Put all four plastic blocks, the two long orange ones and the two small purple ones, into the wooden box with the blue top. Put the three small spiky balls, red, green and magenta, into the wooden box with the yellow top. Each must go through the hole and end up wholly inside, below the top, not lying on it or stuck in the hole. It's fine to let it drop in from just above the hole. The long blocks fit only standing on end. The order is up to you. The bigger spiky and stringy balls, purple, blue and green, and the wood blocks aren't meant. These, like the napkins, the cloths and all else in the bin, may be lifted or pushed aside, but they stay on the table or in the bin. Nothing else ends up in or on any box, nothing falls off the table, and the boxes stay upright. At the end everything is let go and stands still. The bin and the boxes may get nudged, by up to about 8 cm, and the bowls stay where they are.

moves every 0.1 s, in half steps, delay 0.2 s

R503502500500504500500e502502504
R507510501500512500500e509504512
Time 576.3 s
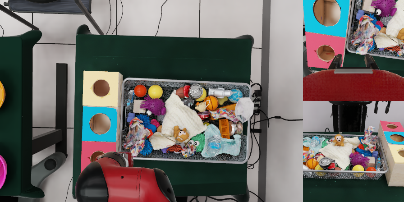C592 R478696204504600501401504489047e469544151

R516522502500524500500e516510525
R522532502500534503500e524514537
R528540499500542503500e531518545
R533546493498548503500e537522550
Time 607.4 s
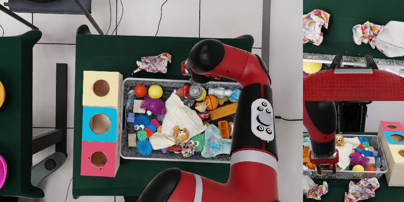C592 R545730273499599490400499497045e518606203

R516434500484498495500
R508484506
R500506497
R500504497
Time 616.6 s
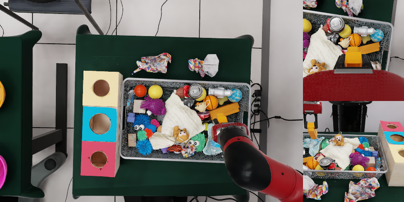C592 R562704230503593536400506493031e553551163

R399426490532498495490
R394426493533496493490
R429456493518496496490
R469486494
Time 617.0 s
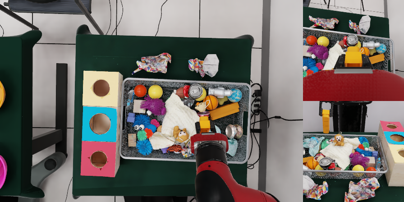C592 R547691229506583556401510496031e541542156

R496496502
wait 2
R491498505e493500502
R469498514506500502490e481504511
R437500525509500505490e466508521
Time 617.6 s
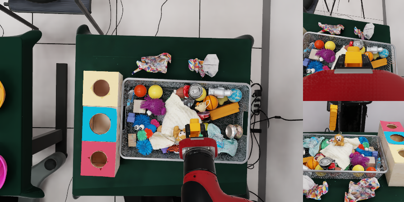C592 R538685229506578562401512495031e533539154

R405506527509498507490e447514532
R377508531511498509490e426518539
R358512529512498507490e407522544
R342516521512500507490e387528544
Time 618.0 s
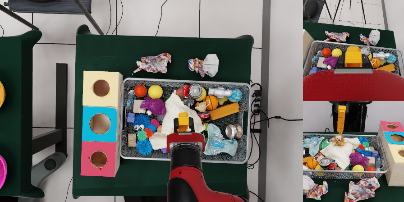C592 R526684234505573568400509498031e525541158

R331522505512500504490e371530539
R329524491513498503490e355534529
R333528476513496500490e344536518
R345528465512496494490e339538504
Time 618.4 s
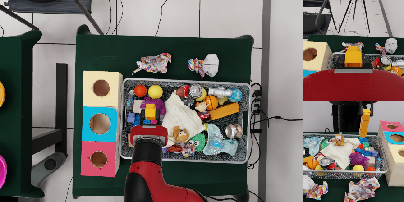C592 R500685240505565576400505503031e504546164

R356526453513498490490e338540490
R368522442514496488490e342540475
R381518438514494488490e349538463
R400514440514494488490e362536456
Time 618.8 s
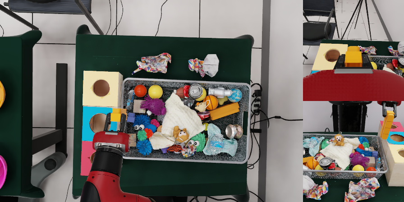C592 R475687236509554583401508506031e476552165

R418508443514494485490e380532452
R434506448511492486490e403528455
R449504458507494491490e428522462
R470502474505496494490e456514475
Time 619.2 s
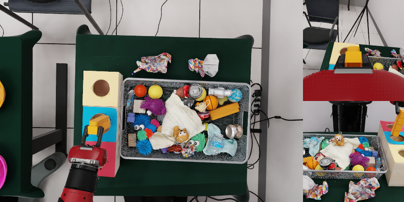C592 R459688227512543589401516506031e452559158

R485502486e479508488
R498504493
hold
hold
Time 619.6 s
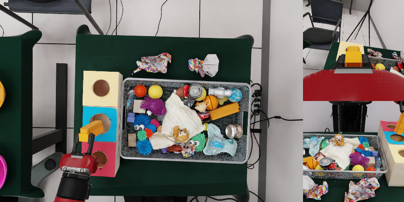C592 R453688222512540591402519504031e444561153

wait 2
R502512504e500512513
R509540512e498540542
R518576522e499576576
R529606525e505606598
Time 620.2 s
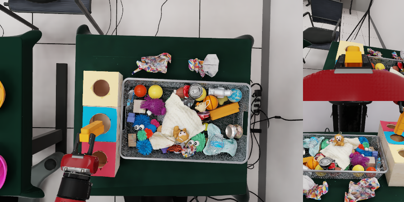C592 R453689222512540591402519504031e443562154

R535618517e511618600
R534610509e514610582
R524578501e511578554
R513538500e506538525
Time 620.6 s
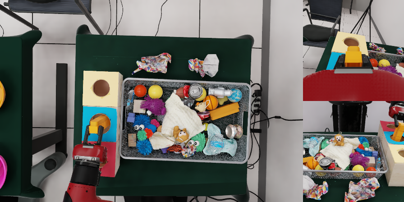C592 R457705226511539591402519504031e444579170

R504510501
hold
hold
hold
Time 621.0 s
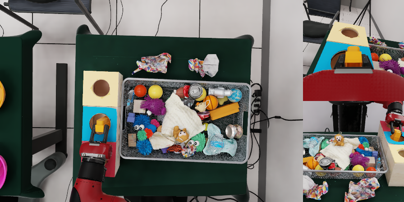C592 R460715226512540591402520504031e445589176

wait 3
R500500500500500500516
R500500500500500500516
R500500500500500500514
hold
hold
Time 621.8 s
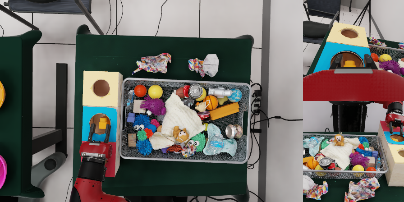C592 R460715227512540591402519504044e445589176

hold
hold
R504484501494494495500
R512466501489486489500
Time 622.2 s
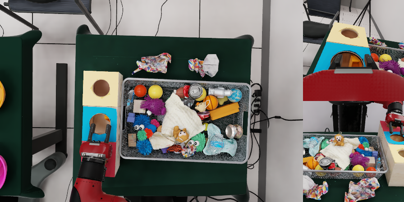C592 R460715227512540591402519504045e446588176

R523456506488484483500
R528462507486484482500
R526468505485482483500
R528466507485482483500
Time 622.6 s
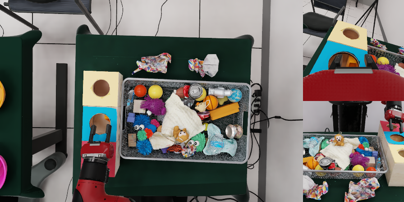C592 R461711226506547588404528491045e449580174

R529466508486484482500
R527464508486484482500
R524466508485482483500
R524464511487482485500
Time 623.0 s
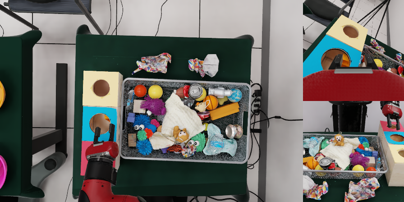C592 R465707226501558581411538474045e456569171

R520472513495492491500
R511482511
R500496503
hold
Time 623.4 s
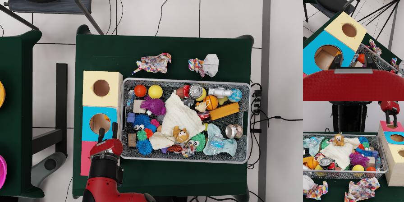C592 R469702227499564577418543463045e462561167

hold
R503502502500498497500e502500501
R511510509495494493500e511502509
R522520517491490488500e524506518
R541528529489488481500e536510528
R557538534483484476500e547514537
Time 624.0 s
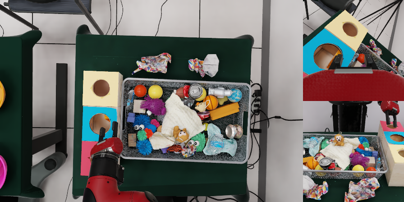C592 R470703228499566575421545458045e463561168

R569544539481478472500e558516543
R588544543481474470500e568518546
R605550541475474467500e579520549
R623550541473470463500e587522548
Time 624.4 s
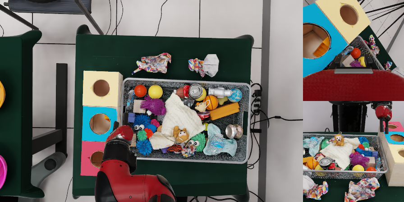C592 R480711233501575566440553441045e472563174

R637548536473468463500e593524547
R653546528471468462500e598524544
R665542520470468464500e602524539
R671538509467470467500e603524535
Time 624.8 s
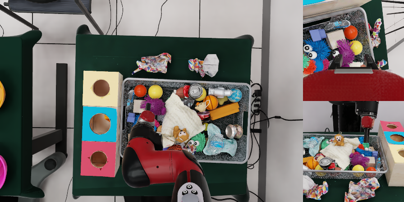C592 R504721239509586550474550418045e487567182

R676532503467470467500e602524529
R673526496469474471500e598524524
R668522479467478474500e593520517
R656512485470478477500e587518512
